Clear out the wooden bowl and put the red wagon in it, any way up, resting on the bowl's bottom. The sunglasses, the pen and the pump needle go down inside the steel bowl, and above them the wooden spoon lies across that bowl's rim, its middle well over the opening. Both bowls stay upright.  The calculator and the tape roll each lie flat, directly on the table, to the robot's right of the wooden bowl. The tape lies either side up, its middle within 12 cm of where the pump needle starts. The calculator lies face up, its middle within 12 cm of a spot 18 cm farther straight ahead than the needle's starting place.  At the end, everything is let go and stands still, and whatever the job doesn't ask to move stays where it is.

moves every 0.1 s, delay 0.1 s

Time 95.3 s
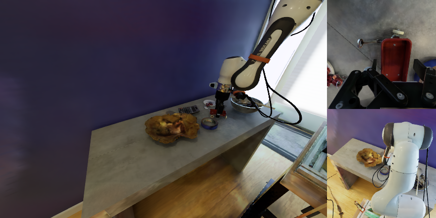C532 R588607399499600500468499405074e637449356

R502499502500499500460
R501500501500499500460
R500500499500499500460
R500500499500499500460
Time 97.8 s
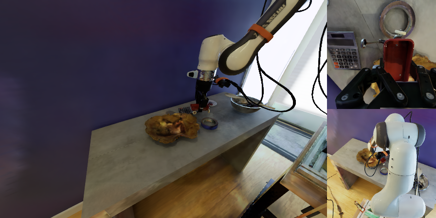C532 R546584381497600500503500400051e633446347

R409505470500490498490
R414506471500491498490
R418507473501491497490
R436518481501493497490
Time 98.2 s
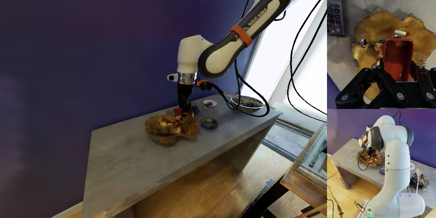C532 R522584371497600499515499401051e621456346

R451529487501495498490
R472541495501497498490
R486548500
R493541502
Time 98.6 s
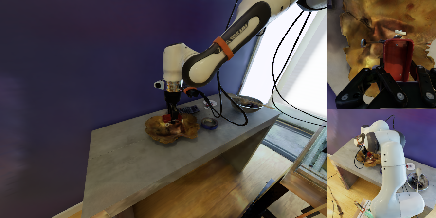C532 R509592366498600499520499402051e612468345

R493530502
R491515501
R491505500
R492499500
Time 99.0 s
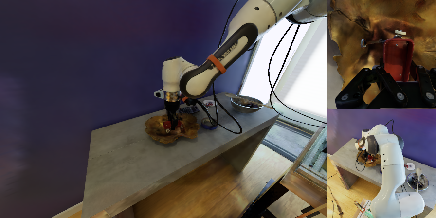C532 R509602366500600498520498402051e609475346

R493498500
R494499499
R495499498
R496500498
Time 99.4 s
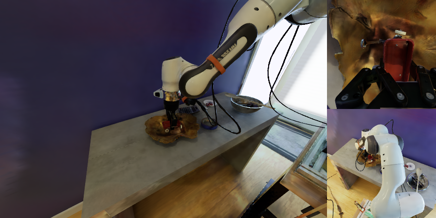C532 R508601366499600499520499402051e609475346

R497501499
hold
hold
hold
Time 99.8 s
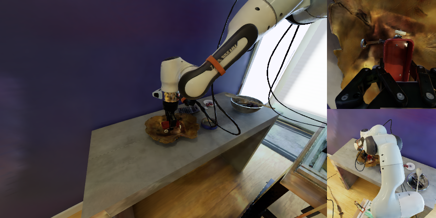C532 R507601366499600500522501402051e608476345

hold
hold
hold
hold
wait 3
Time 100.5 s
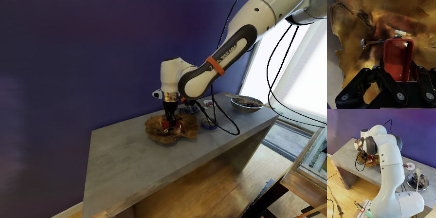C532 R507602367499600501521501402051e608476345

R501499499499501500521
R501499499499500500521
R501499499499500500521
R501499499499500500514
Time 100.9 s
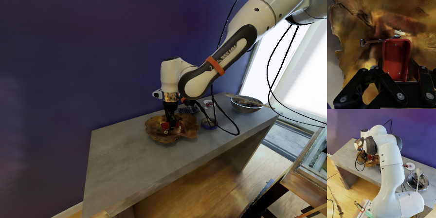C532 R507602367499600501521501402062e608476345

R501499499499500500505
hold
hold
hold
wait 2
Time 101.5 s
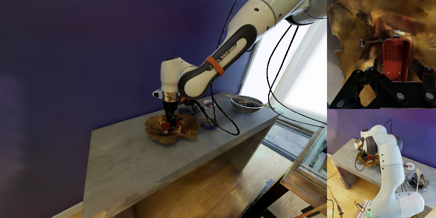C532 R507602366499600500520500402071e608476345

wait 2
R501494499
R502488499
R502471500
R502455500
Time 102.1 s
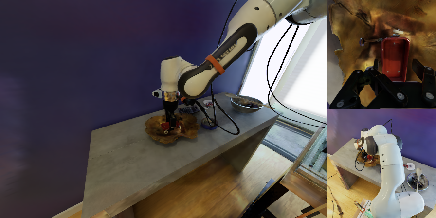C532 R507600366499600500520500402071e609475345

R504439500
R505428500
R508432499
R509440498
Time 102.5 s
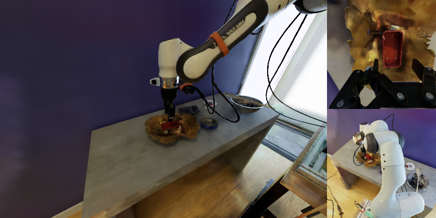C532 R505583367499600500520500402071e612468344

R510459498
R509475498
R508490499
R507499499
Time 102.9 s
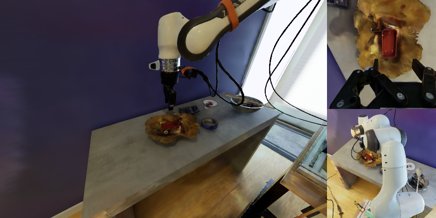C532 R506569366499600500520500402071e616460342

R506502500
R505502500
R504501500
R503500500
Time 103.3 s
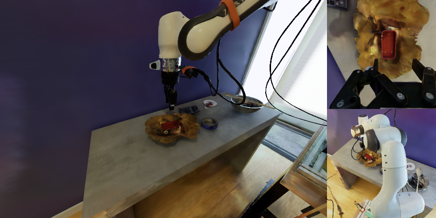C532 R507569366499600500520500402071e617460342

R503499500
R502499500
hold
hold
